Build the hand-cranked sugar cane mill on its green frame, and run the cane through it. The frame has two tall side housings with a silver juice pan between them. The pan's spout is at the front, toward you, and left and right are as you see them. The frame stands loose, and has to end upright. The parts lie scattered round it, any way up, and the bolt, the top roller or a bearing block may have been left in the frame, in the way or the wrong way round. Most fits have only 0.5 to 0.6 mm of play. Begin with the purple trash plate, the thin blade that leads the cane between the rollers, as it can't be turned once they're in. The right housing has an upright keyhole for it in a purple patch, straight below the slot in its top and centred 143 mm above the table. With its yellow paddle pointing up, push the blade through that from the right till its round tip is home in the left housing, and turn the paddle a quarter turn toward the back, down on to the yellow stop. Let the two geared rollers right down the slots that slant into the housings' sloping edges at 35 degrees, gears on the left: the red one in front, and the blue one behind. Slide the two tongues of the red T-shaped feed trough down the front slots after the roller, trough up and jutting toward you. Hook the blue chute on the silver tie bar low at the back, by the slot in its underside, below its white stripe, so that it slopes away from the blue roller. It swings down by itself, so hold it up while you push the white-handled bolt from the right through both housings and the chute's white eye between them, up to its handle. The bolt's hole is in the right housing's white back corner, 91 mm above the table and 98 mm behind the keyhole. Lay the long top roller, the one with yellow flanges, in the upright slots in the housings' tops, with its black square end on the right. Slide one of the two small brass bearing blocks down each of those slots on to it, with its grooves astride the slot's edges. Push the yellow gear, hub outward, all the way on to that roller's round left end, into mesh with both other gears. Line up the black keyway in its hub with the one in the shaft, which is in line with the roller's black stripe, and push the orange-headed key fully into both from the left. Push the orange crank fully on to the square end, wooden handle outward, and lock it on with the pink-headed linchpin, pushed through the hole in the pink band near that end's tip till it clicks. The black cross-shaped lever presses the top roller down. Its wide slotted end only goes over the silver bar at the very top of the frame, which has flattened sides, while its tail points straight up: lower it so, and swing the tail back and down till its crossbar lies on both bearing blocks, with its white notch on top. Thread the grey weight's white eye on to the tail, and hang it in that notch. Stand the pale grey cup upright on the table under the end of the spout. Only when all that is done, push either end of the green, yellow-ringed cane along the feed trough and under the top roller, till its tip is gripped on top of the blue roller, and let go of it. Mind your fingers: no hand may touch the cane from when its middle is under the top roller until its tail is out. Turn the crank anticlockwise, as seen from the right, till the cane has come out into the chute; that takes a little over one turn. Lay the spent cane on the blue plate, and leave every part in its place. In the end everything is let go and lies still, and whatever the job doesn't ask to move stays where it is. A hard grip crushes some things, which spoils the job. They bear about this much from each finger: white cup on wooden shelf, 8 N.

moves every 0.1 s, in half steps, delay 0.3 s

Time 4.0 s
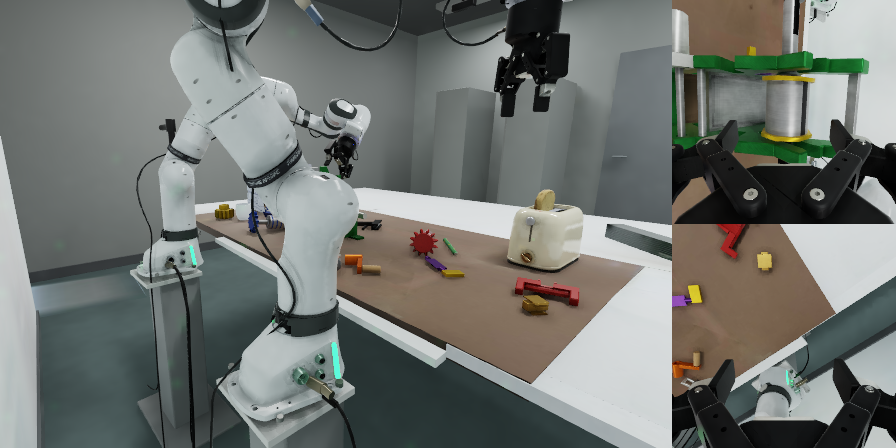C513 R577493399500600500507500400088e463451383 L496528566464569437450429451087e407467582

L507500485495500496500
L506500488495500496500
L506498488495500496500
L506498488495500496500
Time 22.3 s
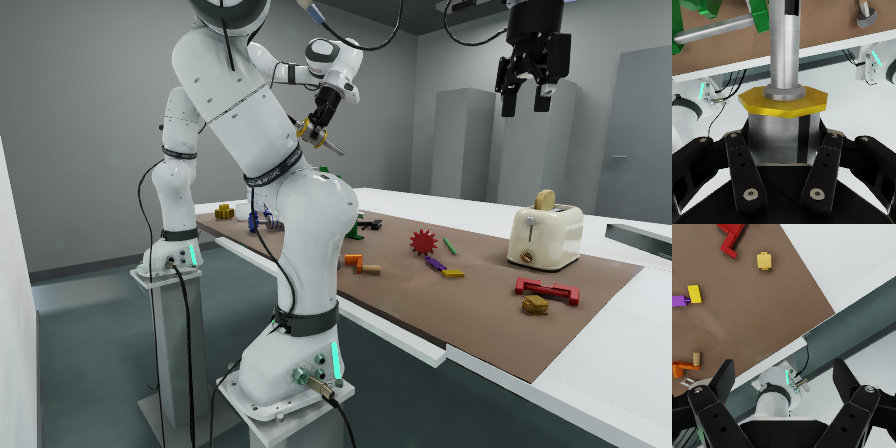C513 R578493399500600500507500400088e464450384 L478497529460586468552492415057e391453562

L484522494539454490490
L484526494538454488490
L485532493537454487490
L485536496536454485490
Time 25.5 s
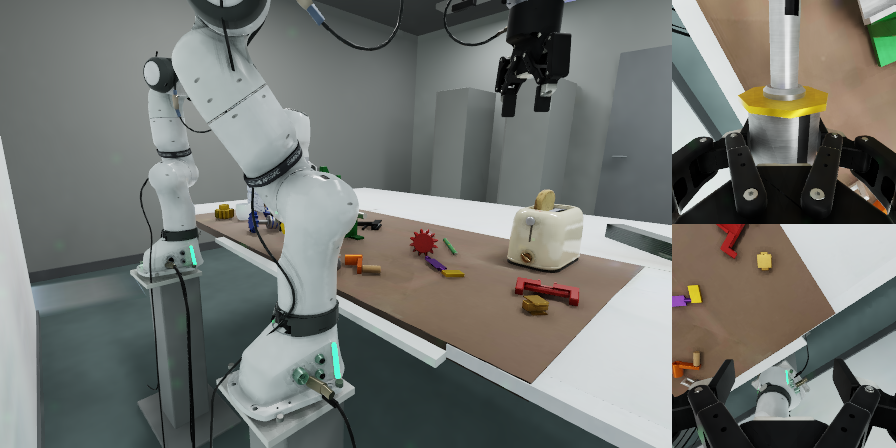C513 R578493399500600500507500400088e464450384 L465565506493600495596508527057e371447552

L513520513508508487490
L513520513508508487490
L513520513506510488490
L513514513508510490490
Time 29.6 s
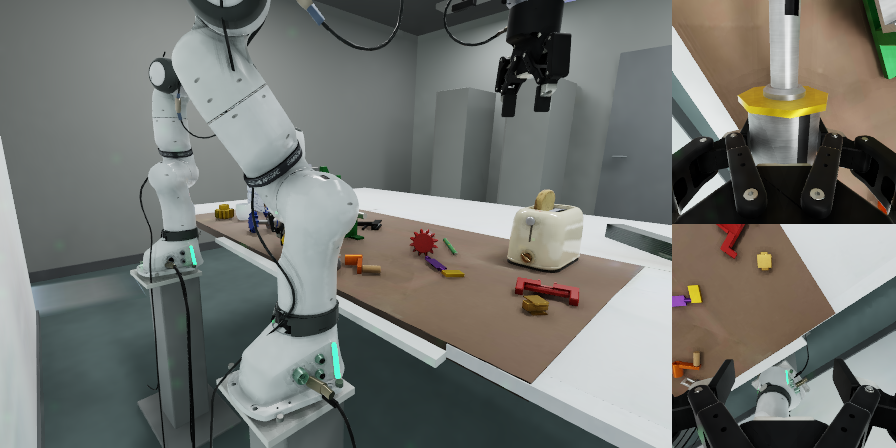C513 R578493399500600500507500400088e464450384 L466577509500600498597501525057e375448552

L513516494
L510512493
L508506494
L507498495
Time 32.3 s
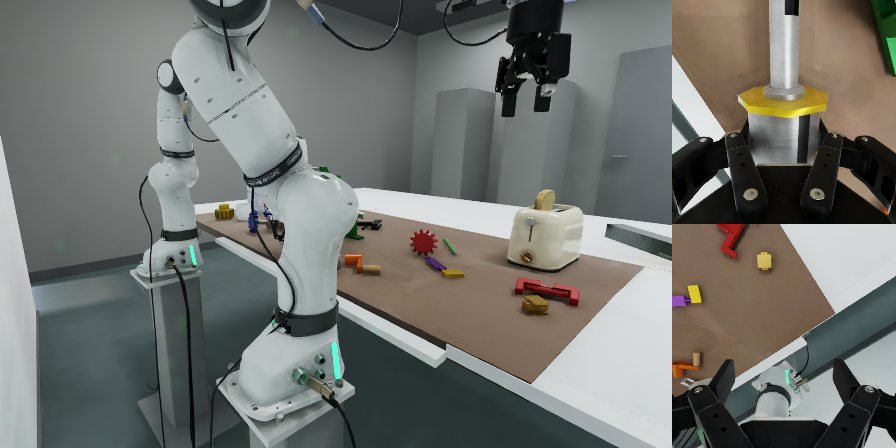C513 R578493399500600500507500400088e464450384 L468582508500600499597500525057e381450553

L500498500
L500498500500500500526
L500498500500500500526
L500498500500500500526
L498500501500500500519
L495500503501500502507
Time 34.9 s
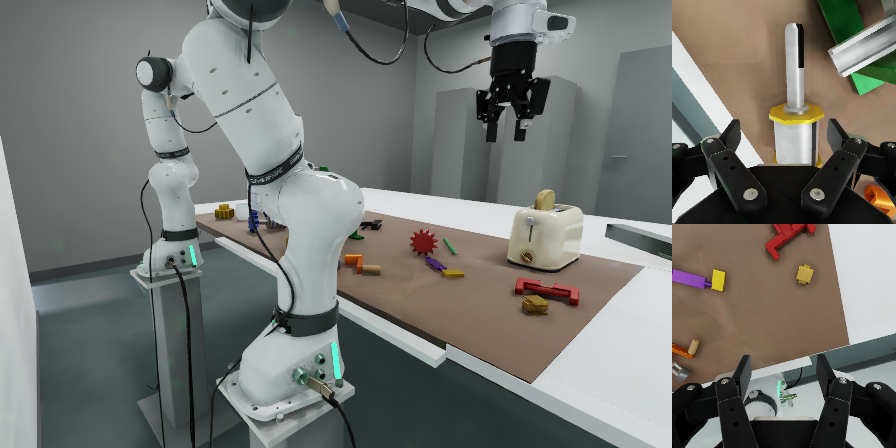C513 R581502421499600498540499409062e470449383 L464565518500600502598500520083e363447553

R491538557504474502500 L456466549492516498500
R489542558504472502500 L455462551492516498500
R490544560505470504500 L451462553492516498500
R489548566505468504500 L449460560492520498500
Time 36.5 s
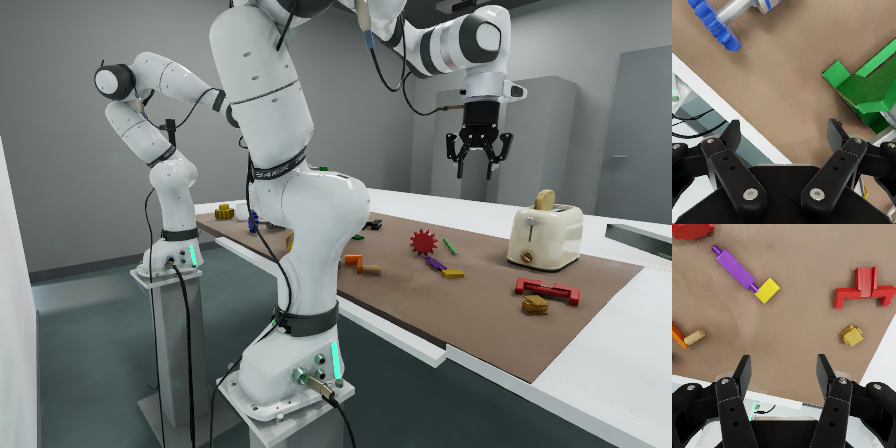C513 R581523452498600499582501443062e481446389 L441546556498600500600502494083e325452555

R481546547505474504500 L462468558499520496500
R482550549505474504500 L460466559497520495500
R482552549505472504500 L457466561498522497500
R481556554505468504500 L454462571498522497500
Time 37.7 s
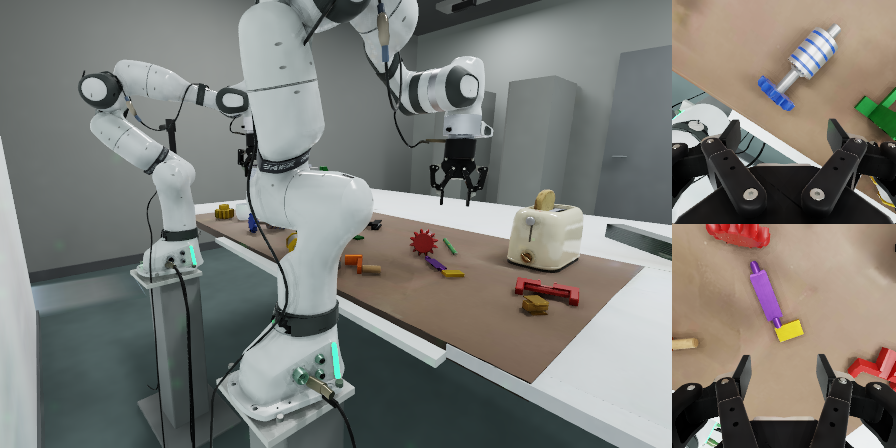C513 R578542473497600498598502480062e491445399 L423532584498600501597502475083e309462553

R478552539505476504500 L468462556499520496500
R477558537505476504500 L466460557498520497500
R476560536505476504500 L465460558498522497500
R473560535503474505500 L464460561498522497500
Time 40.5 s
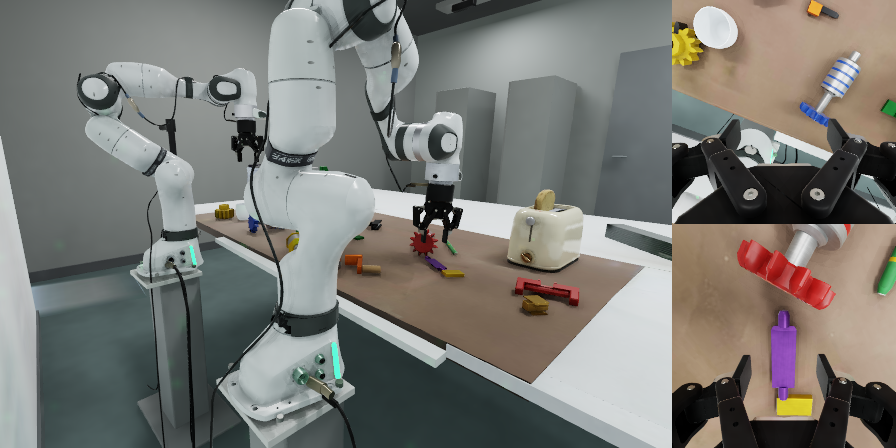C513 R571570488494600499599506515062e500447415 L410520606500600500590501456083e305465552

R497496499
hold
hold
hold
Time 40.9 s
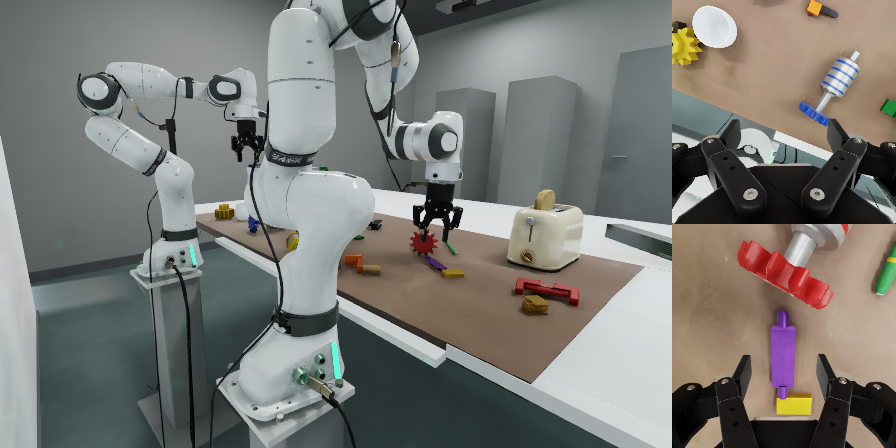C513 R571570488495600499599505515062e500447415 L411520606500600500590500456083e305465552

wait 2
R499524498
R497542499
R498546501
R502552503
R506552505
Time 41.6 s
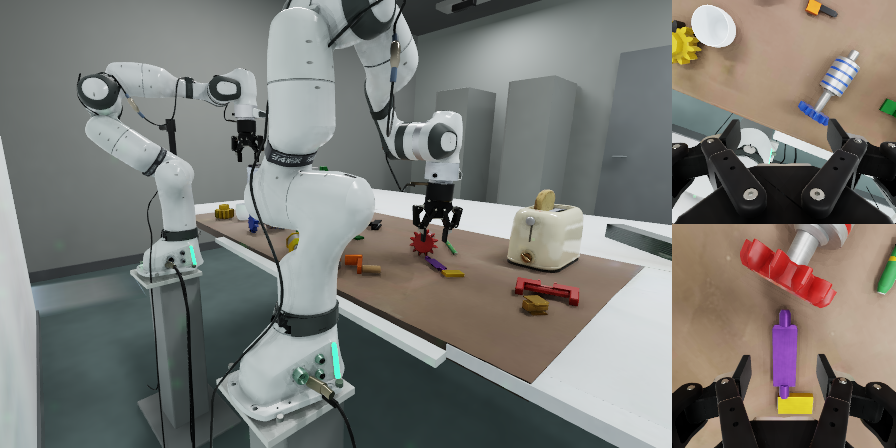C513 R571570488494600499599506515062e500447415 L411520606500600500590500456083e305465552

R508552509
R508542509
R508538509
R508534509
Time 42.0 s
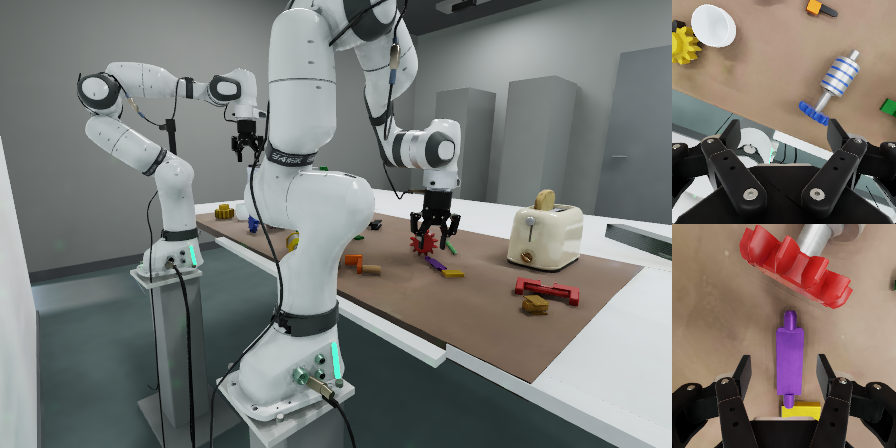C513 R569575487494600500599506514062e501447416 L411520606500600500590500456083e305465552

R508532509
R508534509
R508534509
R508534509
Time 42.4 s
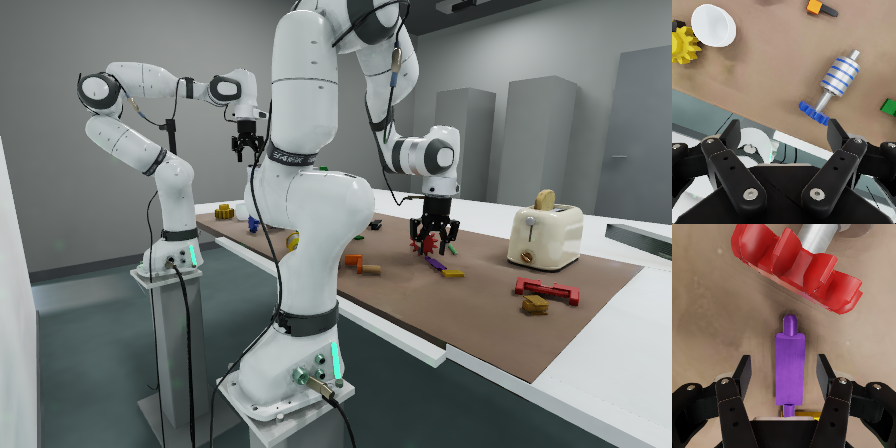C513 R569579487494600499599506514062e502448418 L411520606499600500590500456083e305465552

R510528508
R510522508
R510516508
R510514508
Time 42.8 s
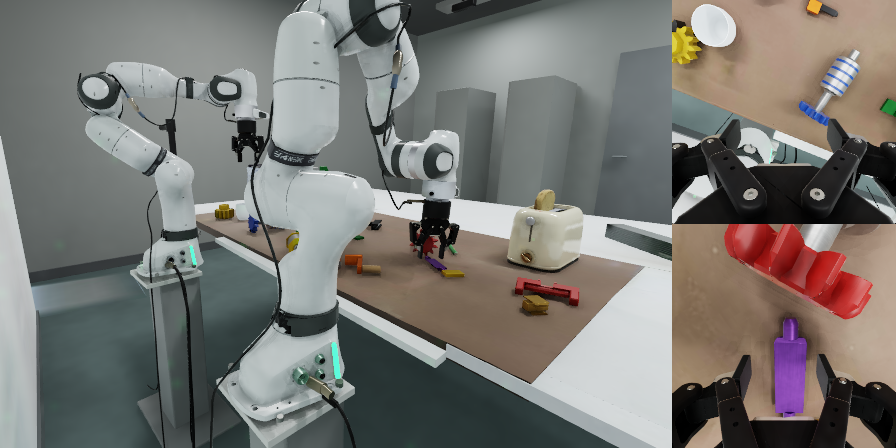C513 R569582487494600499599506514062e503448420 L411520606500600500590500456083e305465552

R510514508
R509512506
R507510507
R506504505
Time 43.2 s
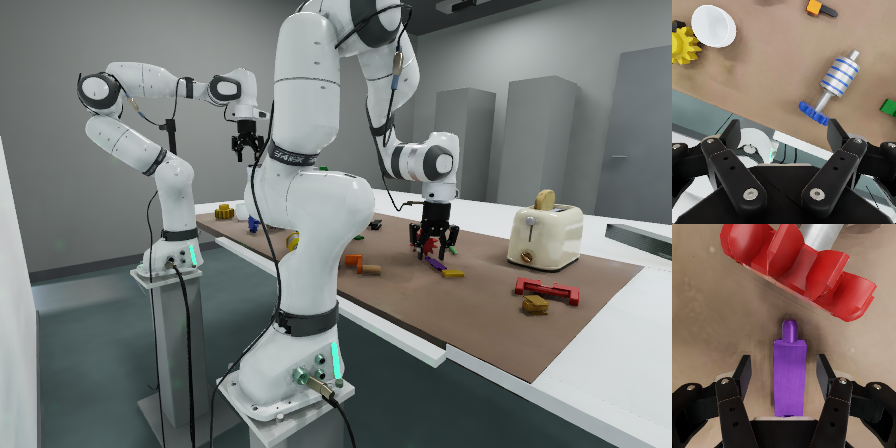C513 R569583487494600499599506514062e504448420 L411520606500600500590500456083e305465552

R506500505
R503496505
R501496502
hold
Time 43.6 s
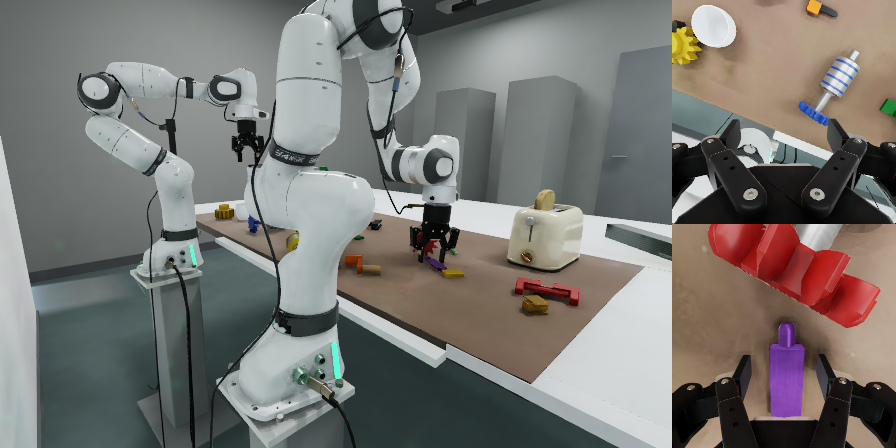C513 R570585487494600499599506515062e505449422 L411520606500600500590500456083e305465552

R496498498
R496498498
R496498498
R496498498
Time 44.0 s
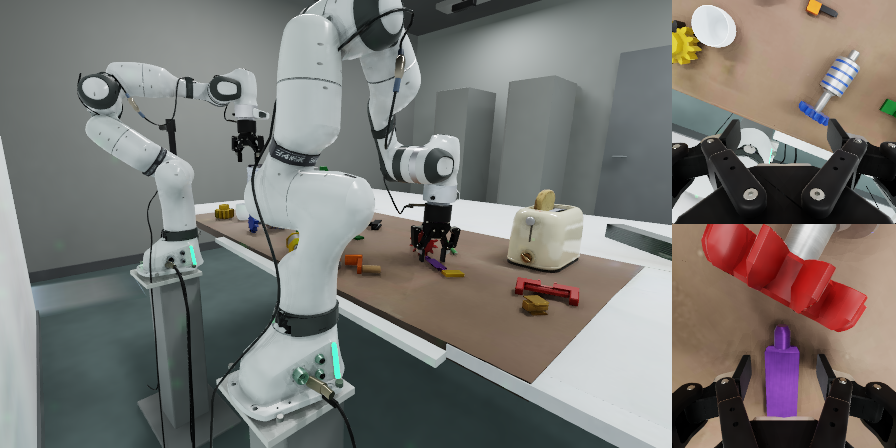C513 R571584488495600499599505515062e505449423 L411520606500600500590500456083e305465552

R496498498
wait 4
R500498500500500500460
R500498500500500500460
R500498500500500500460
R500498500500500500460
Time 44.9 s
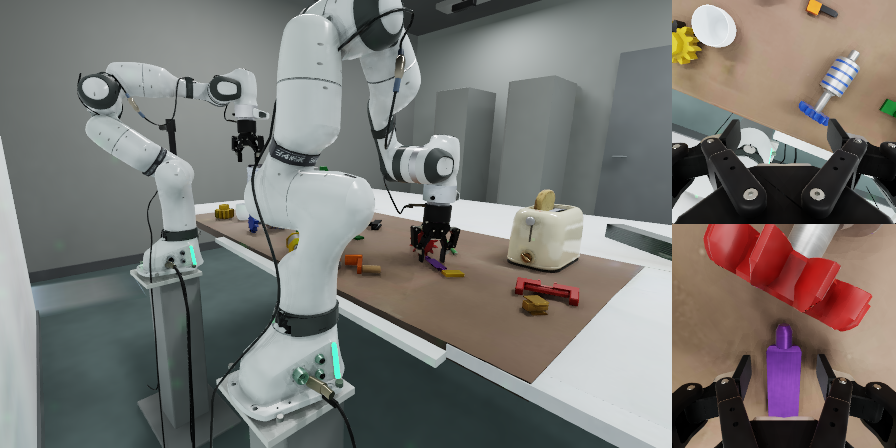C513 R570585488494600499599506515062e505449423 L411520606500600500590500456083e305465552

R499498498500500500470
R499500498500500500470
R500500500500500500470
hold
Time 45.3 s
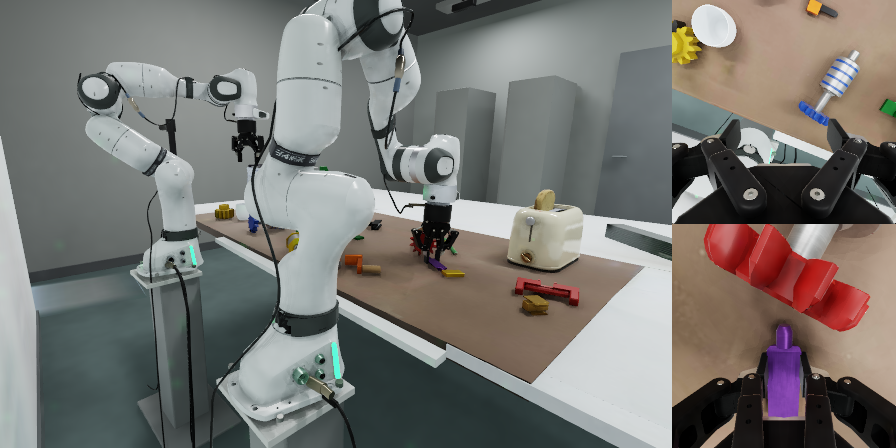C513 R570584488494600499599506515030e505449422 L411520606500600500590500456083e305465552

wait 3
R500482500
R500466500
R500432500
R500404500
R501418497
R501444494
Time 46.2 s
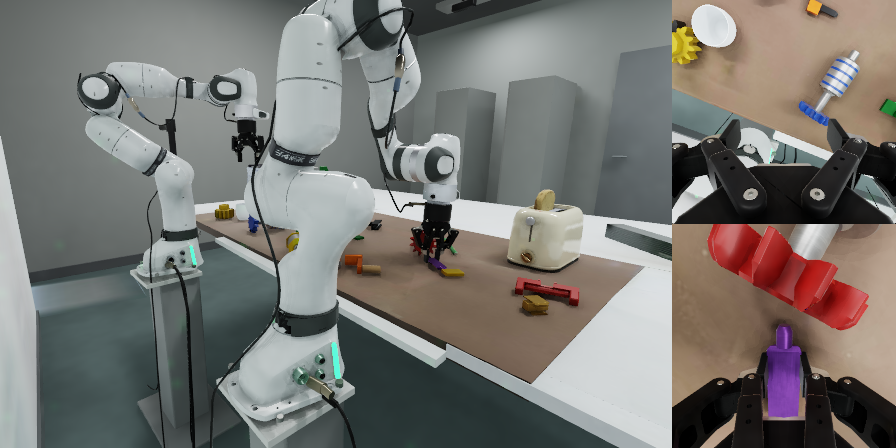C513 R570583488494600499599507515030e504449422 L411520606500600500590500456083e305465552

R503474491
R505496489
R506504488
R506504488
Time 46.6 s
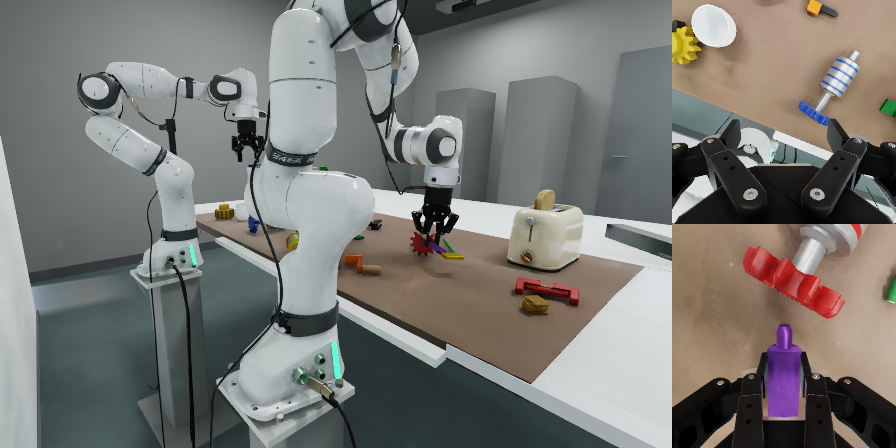C513 R570572489492600500599507515030e501447416 L411520606500600500590500456083e305465552

R504504492
R504502495
R503502498
hold
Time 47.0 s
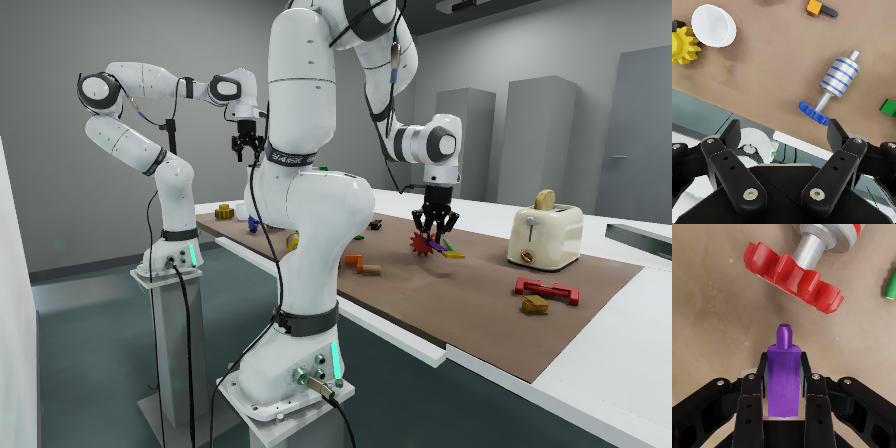C513 R570572489494600499599507515030e501447416 L411520606500600500590500456083e305465552

hold
hold
R476486507503492493490 L519482492496510498460
R450474512505484487490 L538466481493520497460
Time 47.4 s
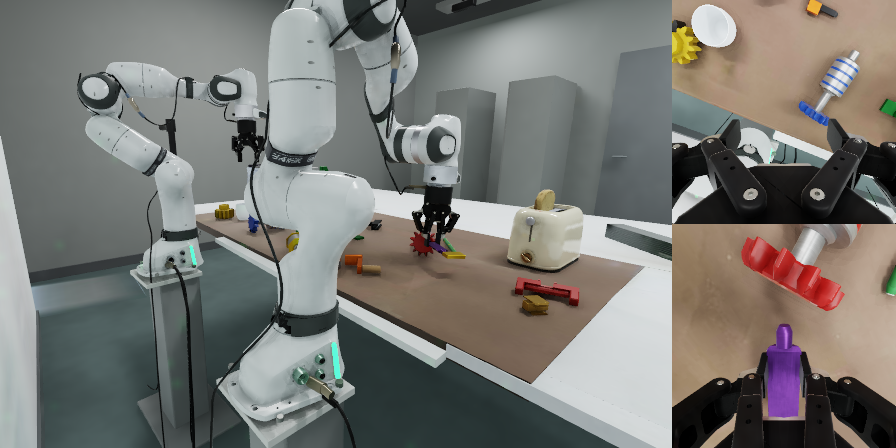C513 R570572488494600498599506515030e500447416 L411520606500600500590500456083e305465552

R424462520506478481490 L558448475492530498460
R402450524510474479490 L566442469492538498460
R393442520510474479490 L567442464490542500476
R395442516511474478490 L564444463488544501485
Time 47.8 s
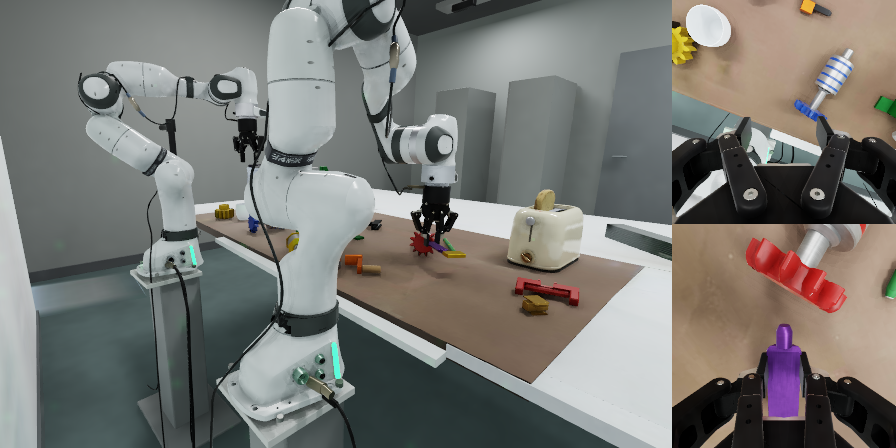C513 R569571489498600498598503519030e499446414 L413517605502600498589498454057e306464553

R399442511510474476490 L558448460488544501500
R403446511510474476490 L554450458488544501500
R404448512509474477490 L551454458487544499500
R405450514510474479490 L547456456487544499500
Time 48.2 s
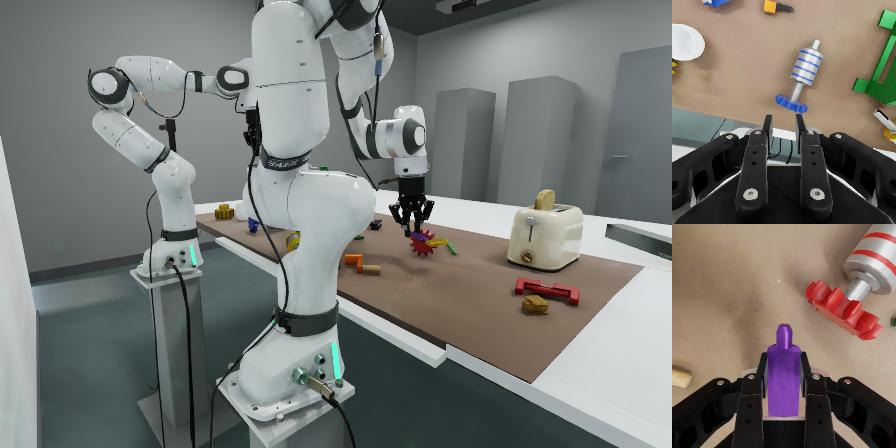C513 R555565493509600501595492531030e491445405 L423510600503600494580494440025e312459559

R406448516510474479490 L544458455486542497500
R408448515511474478490 L542460454486542497500
R408448515510474476490 L540462456485542496500
R408448515510474476490 L539464454485542496500
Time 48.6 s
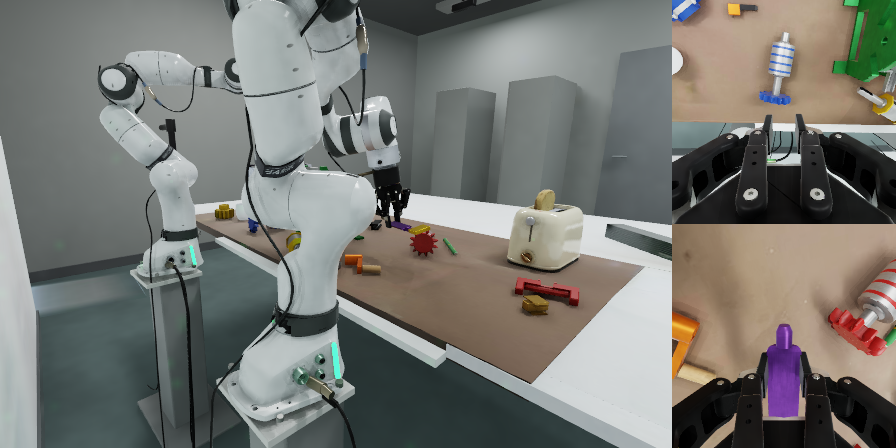C513 R542558496519598506588480543030e482445394 L432504593503599488567489427025e318455563

R408448515509474477490 L536466453485542496500
R410448513509474477490 L535468452485542496500
R411448512509474477490 L534470450485542496500
R412446510509474477490 L534472450485542496500
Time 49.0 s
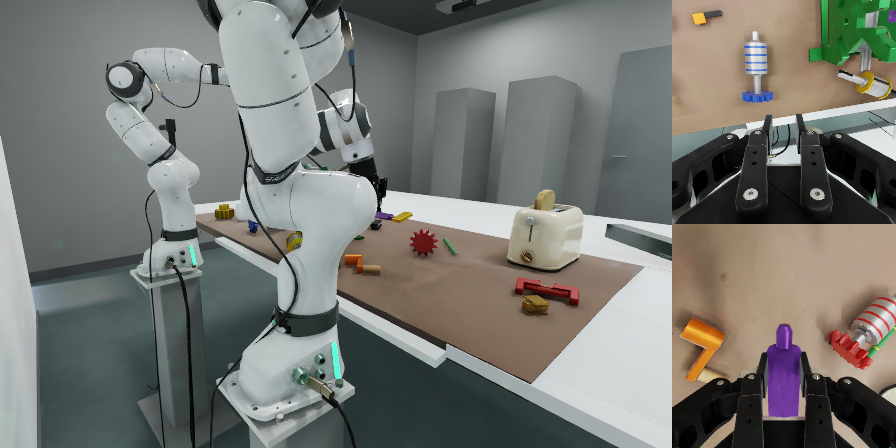C513 R528551499529595512579469553030e476447385 L438499586503598482553483417025e323453566

R412446510506474477490 L533474449487542495500
R412444510506474477490 L530476448485542493500
R412444510506474477490 L529476446485542493500
R413444511507476475490 L526478446484542494500
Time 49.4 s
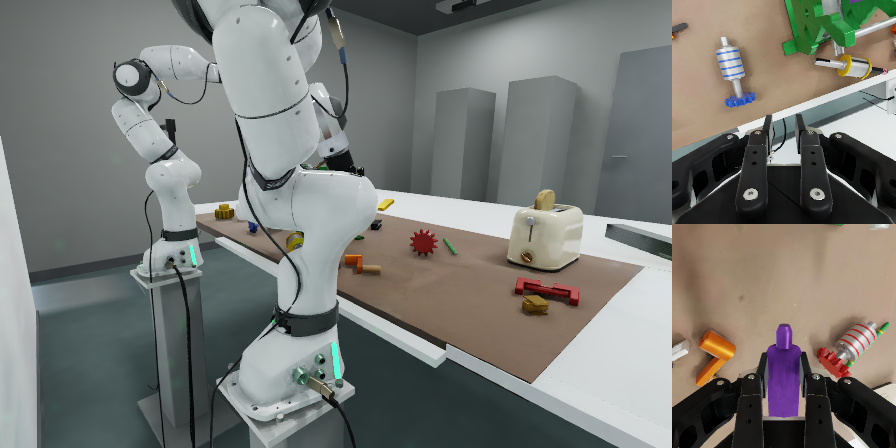C513 R515545503537590521567458562030e473450378 L444496578502597475537476410025e329451569

R413442511507476475490 L526478446483540492500
R413440514507476475490 L526480446484540491500
R412438517506474477490 L523482445484540491500
R410436518506474477490 L521484442484540491500
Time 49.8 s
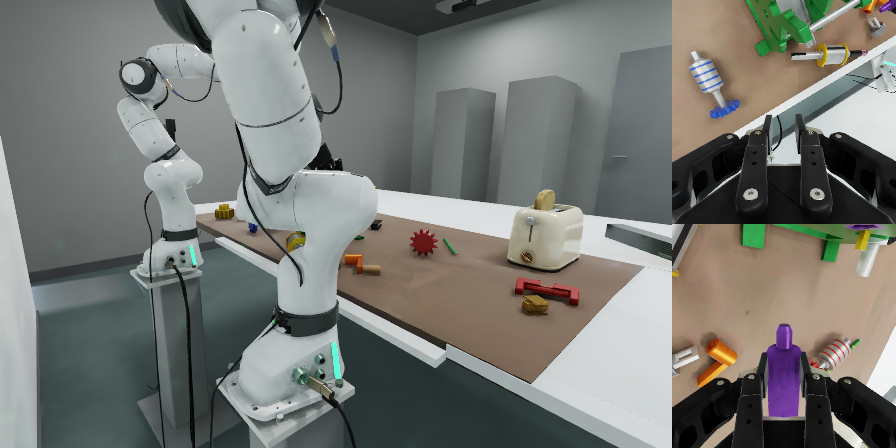C513 R502539505544585529553449568030e470453372 L450493569501595468520469407025e334450571

R412436520506476477490 L520486440483540490500
R410438521506476477490 L520488440483540490500
R409438519506476477490 L520490438482540488500
R409438519506476477490 L520490438482538488500
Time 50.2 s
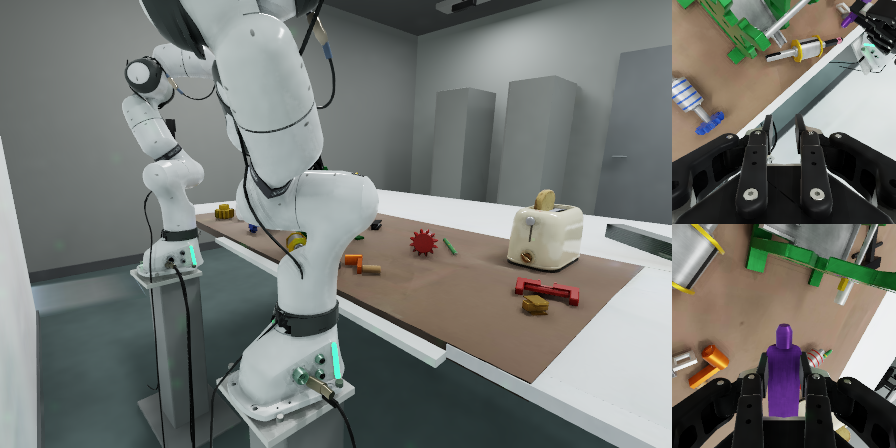C513 R489532508550578537537442573030e469455368 L454492560499592461503461408025e338448572

R407438520507476478490 L520494438482538488500
R407438520507474478490 L521496435481536486500
R407438520507474478490 L522498434483536485500
R405440521506474477490 L520502430481536484500
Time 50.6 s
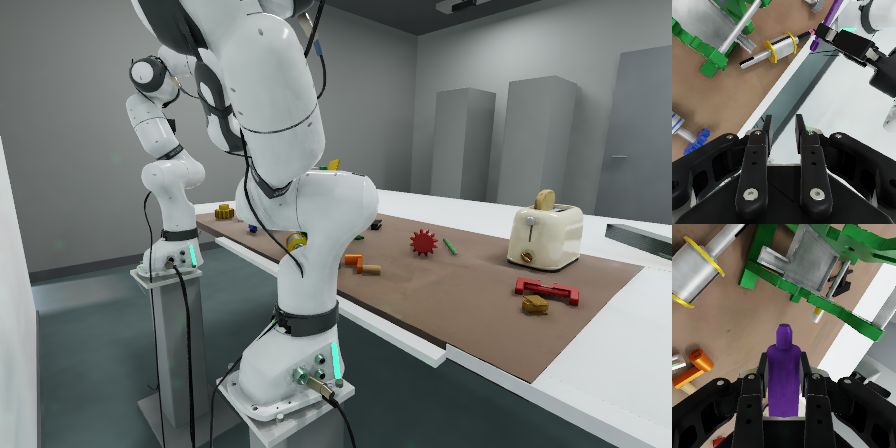C513 R478527511553572545522437575030e468455367 L456491551496589455488455412025e342448572

R404442520506476477490 L516504428481536484500
R404442522503476476490 L513508428479534483500
R429458517501482484490 L508516424479534483500
R454472515499490491490 L505522426480530485500
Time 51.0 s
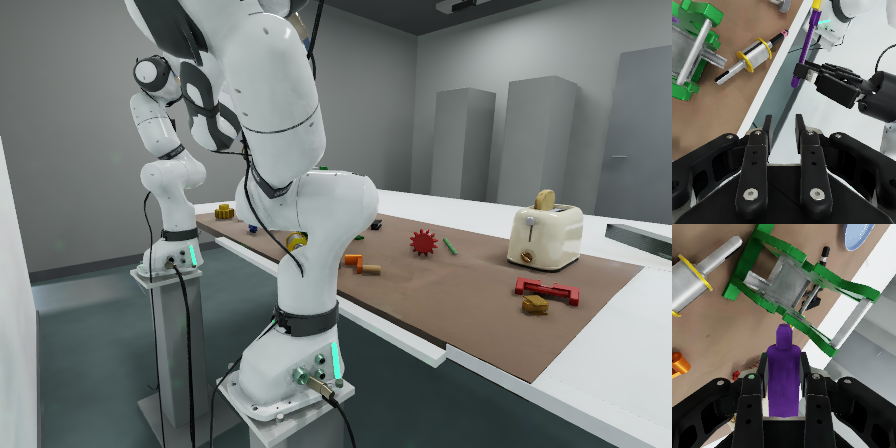C513 R464518514554563556503432573030e466456366 L459492539492585447470448420025e347447572

R477486513496494498490 L500524432483526485500
R488490511494498499490 L498520451488520489500
R488492511 L494520463492514491500
R490490510 L491520470493510493500
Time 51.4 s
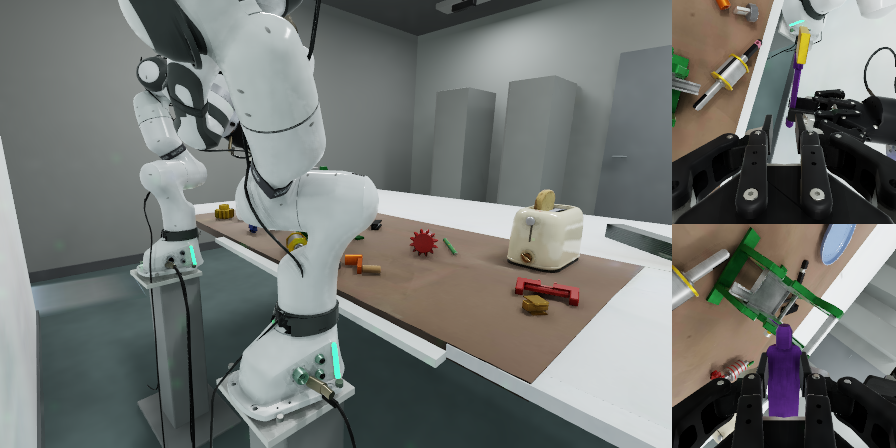C513 R455513515554556562492430571030e465457366 L462494528489580441456443431025e350447572

R490492510 L489520474494508492500
R493494507 L490520475495508493500
R498498504 L489518476495508493500
L488514479495508493500
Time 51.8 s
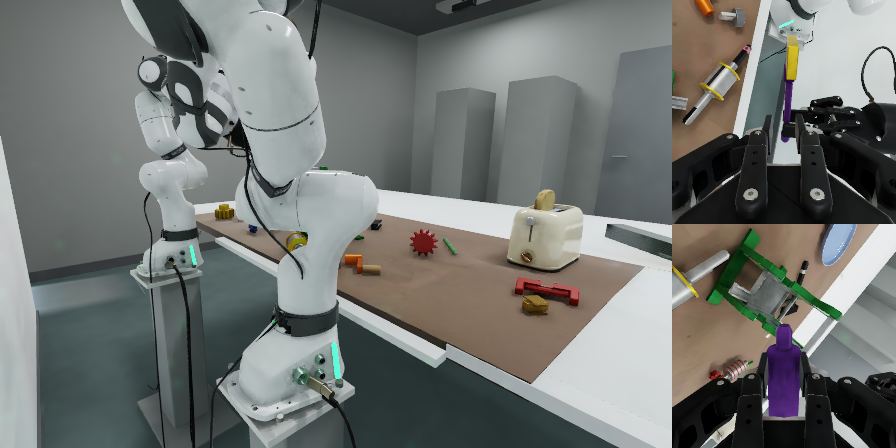C513 R454513515554557562491430571030e465456367 L462497523488578439452442434025e351447572

L488514479495506493500
L488512479495506493500
L489510481495506493500
L488506486495506493500
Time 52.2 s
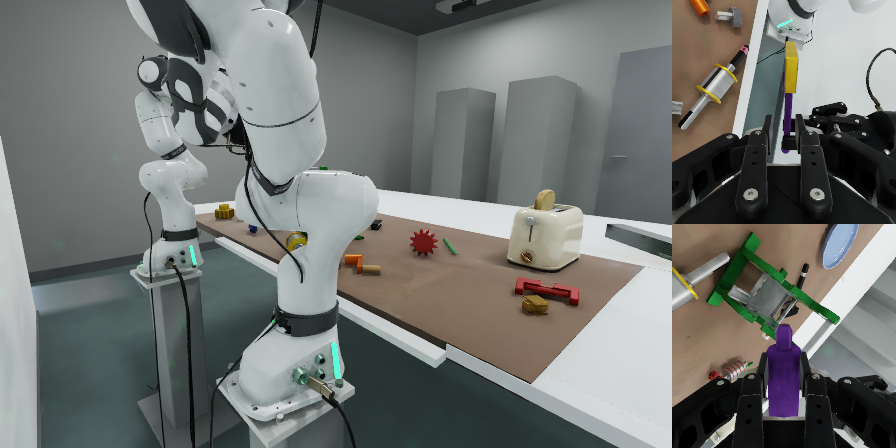C513 R453512517554558561491432573030e466455369 L462500520487578439451441435025e351446571

L489502491495506493500
L490498492497506492500
L490498492497506492500
L490498492497506492500
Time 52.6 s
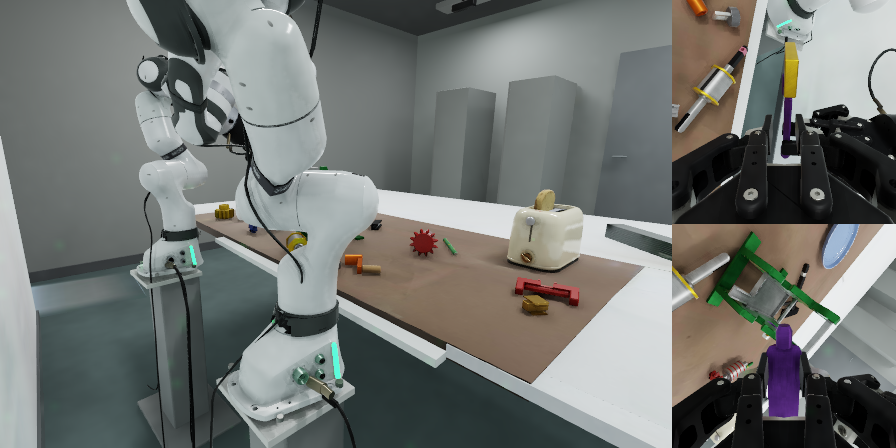C513 R453512517554558561491432573030e466455369 L462502519487578439451441436025e351446571

L488498494497506495500
L488496496
L488494501
L492494503
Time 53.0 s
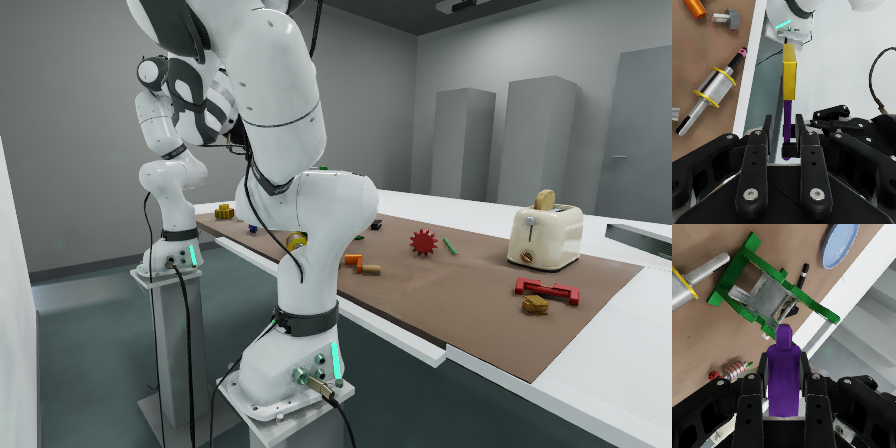C513 R453512517554558561491432573030e466455369 L462502518487578439449442437025e351446571

L495496503
hold
hold
hold
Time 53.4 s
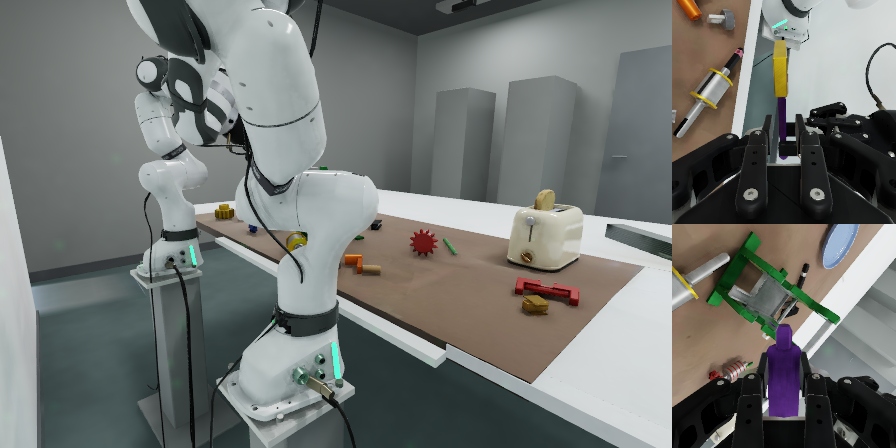C513 R453512517554558561491432573030e466455369 L460502517487577438447442438025e350447572

L504502499
L504502499
L504502499
L504502499
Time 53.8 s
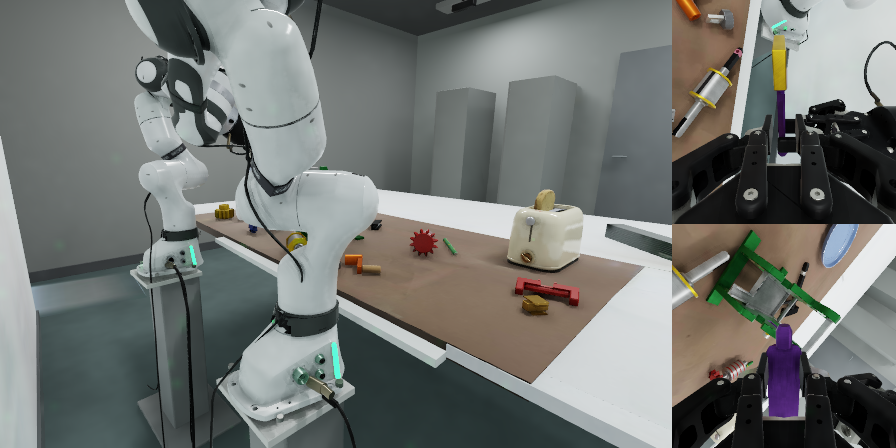C513 R453512516554558561491432572030e466455368 L460501518487577438447441438025e349447573

L504502499
L504502499
L504502499
L504502499
L504502499
L504500499
L503500501
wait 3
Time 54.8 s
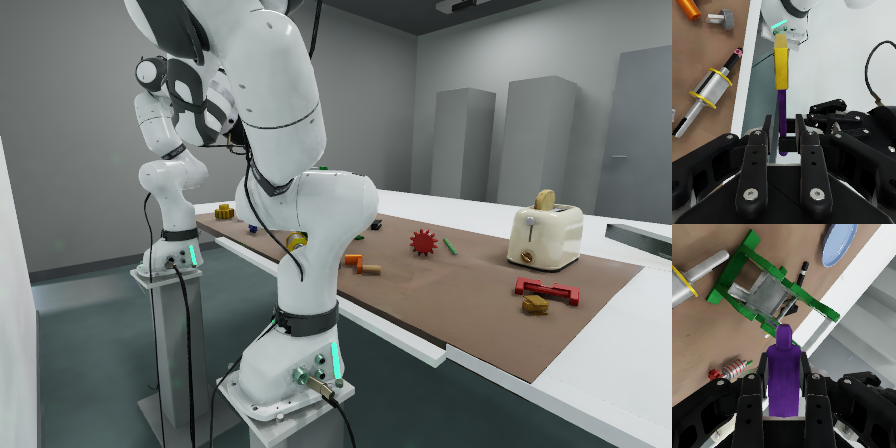C513 R453512516554557562491431572030e466456368 L460502518487577438447441438025e349447572

hold
L500510490
L496522481502498499500
L496524481
L493530476
L489528476
L488526479
L489520484
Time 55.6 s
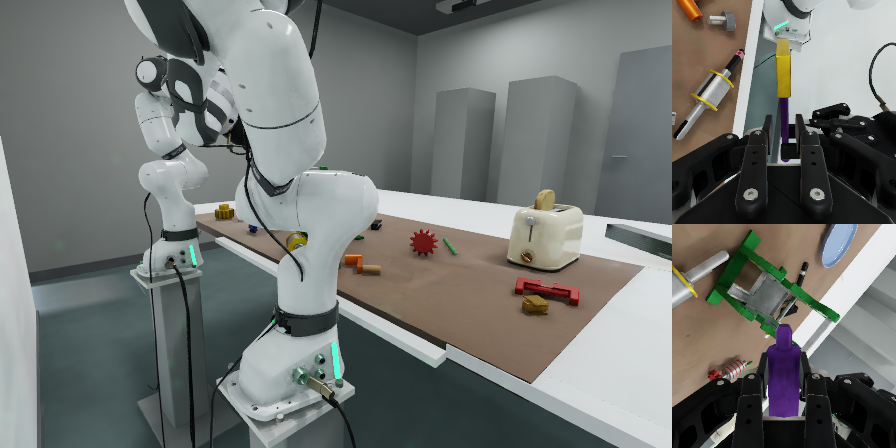C513 R453512516554557562491431572030e466456368 L461503516488578438447442438025e350447572

L488518486
L488518486
L489520484
L489520484
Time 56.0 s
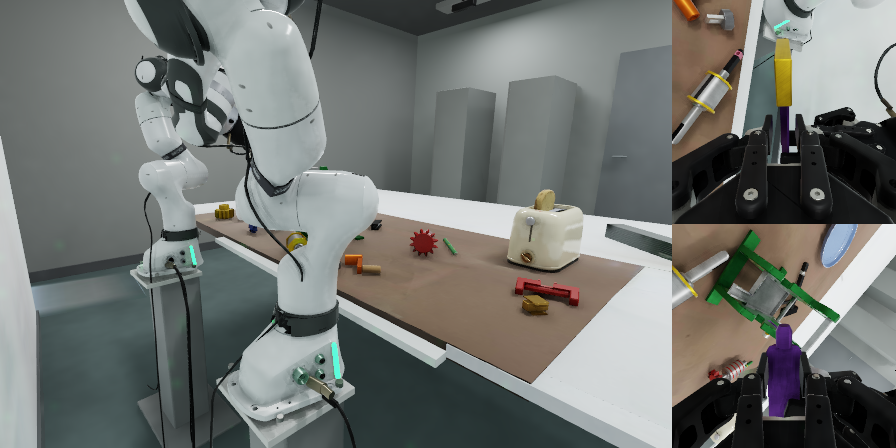C513 R453512516554557562491431572030e466456368 L460507513488578439447443438025e350447572

L490518485
L490514490
L490508492
L491506494
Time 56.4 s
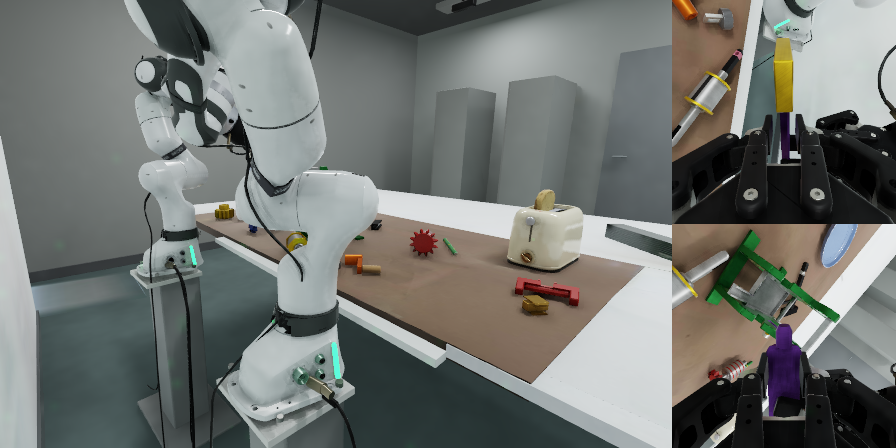C513 R453512516554557562491431572030e466456368 L460508512488578439447442437025e350447571

L491506494
L491504497
L492502498
L493498500
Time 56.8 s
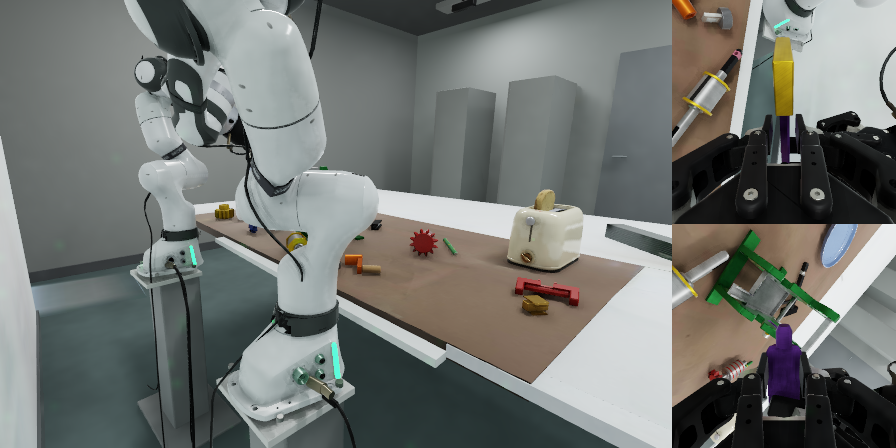C513 R453512516554557562491431572030e466456368 L460509511488578438447442437025e350447571

L494496502
L494494502
L494494502
L494496502
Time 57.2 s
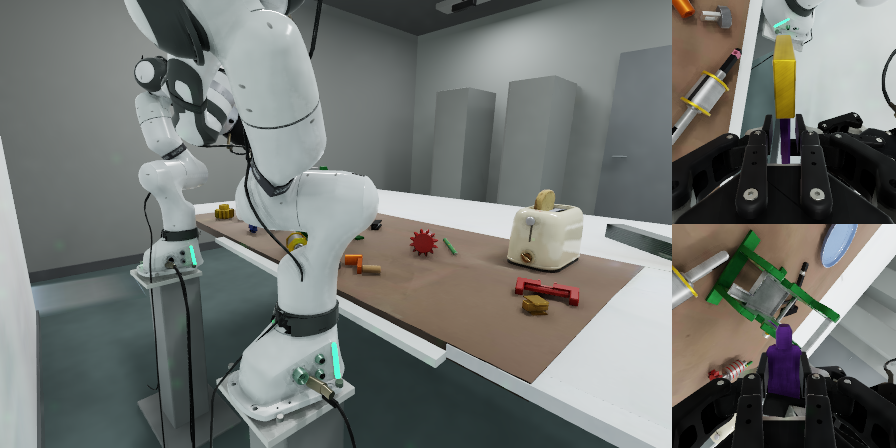C513 R453512516554557562491431572030e466456368 L460511510488578438448442437025e350447571

L497498502
hold
hold
hold
hold
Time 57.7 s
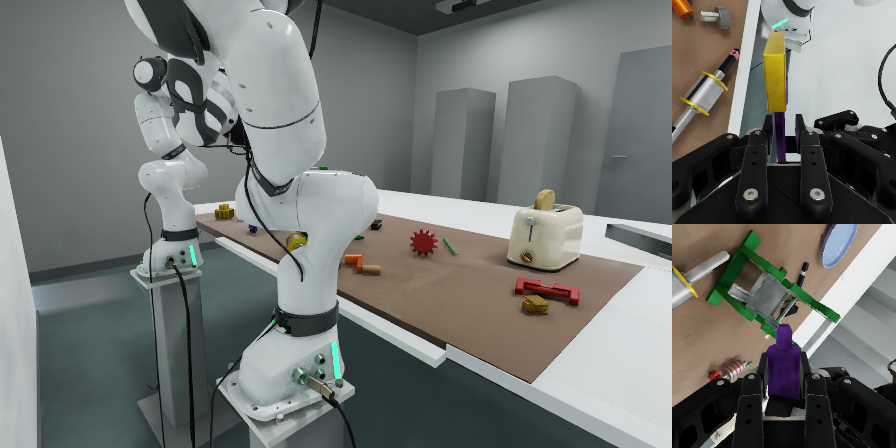C513 R453512516554557562491431572030e466456368 L459510511488577438447442438025e349447572

L501502502500500500475
L501502502500500500475
L501502502500500500477
L500500500500500500491
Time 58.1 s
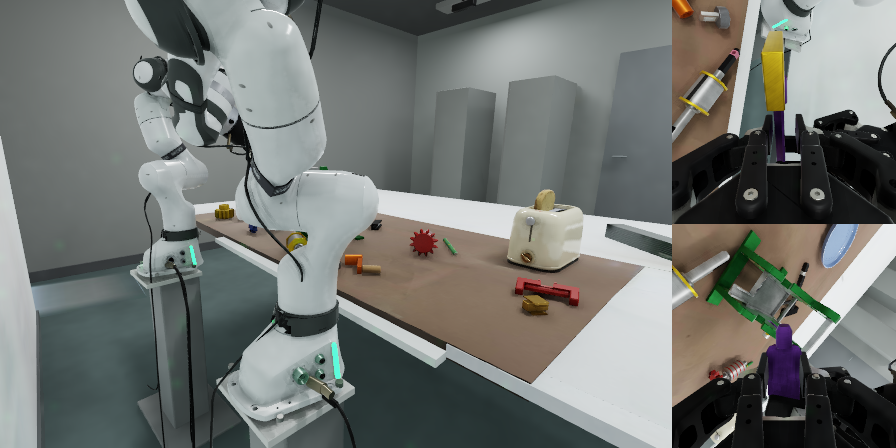C513 R453512516554557562491432572030e466456368 L459510511488577438447442438024e349447572

L500498500500500500491
L500498500500500500491
hold
hold
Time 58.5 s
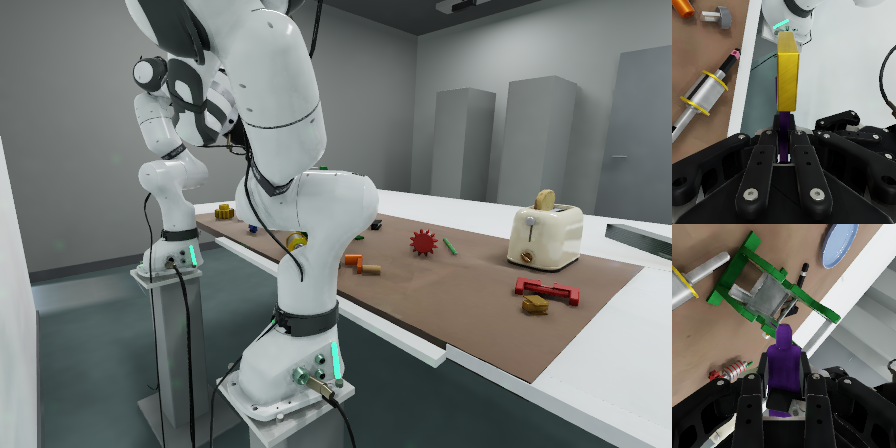C513 R453512516554558562491432572030e466456368 L459510511489577438448442438009e349447572

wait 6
R501498502500500500514
R501498502500500500514
R501498502500500500514
R500500500500500500510
hold
hold
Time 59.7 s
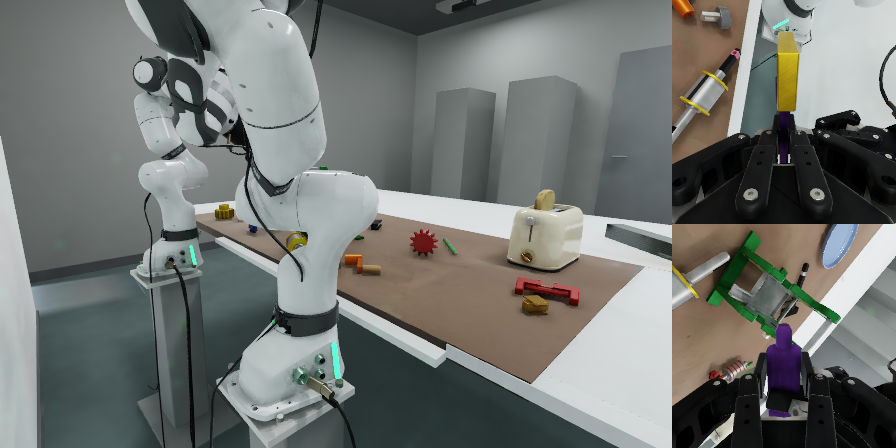C513 R453512516554558562491432572034e466456368 L459510511489577438448442438009e349447572

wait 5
R484488484
R471472469
R461458454
R459446443
R476454454
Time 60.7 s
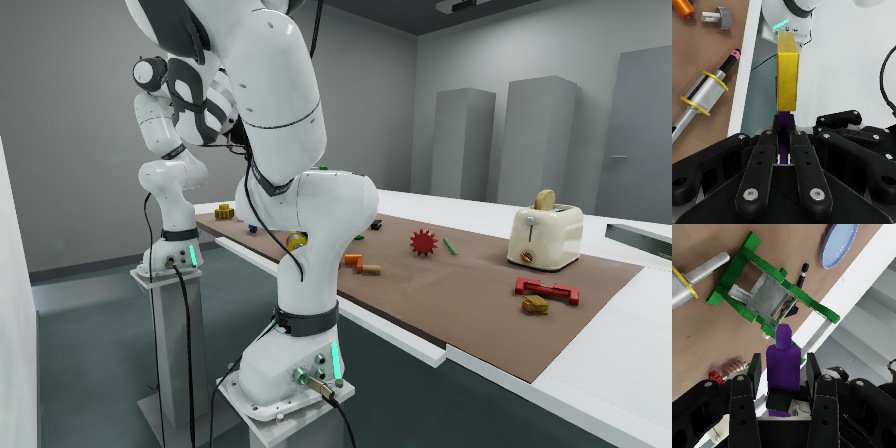C513 R453512516554558562491432572044e466455368 L459510511489577438448442437009e348447572

R492466467
R505482479502504496500
R513490487
R514492488
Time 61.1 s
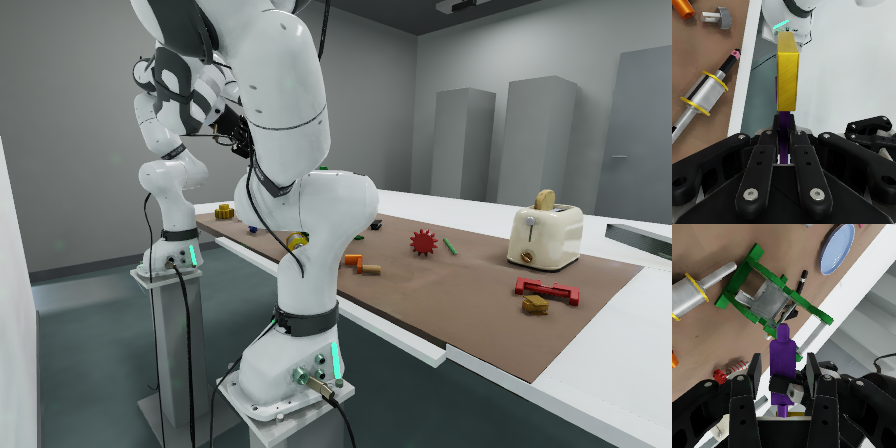C513 R445507511552559562490432573044e468456366 L459510511489577438448442437009e348447572

R514492488
R510492490
R507492493
R505494494
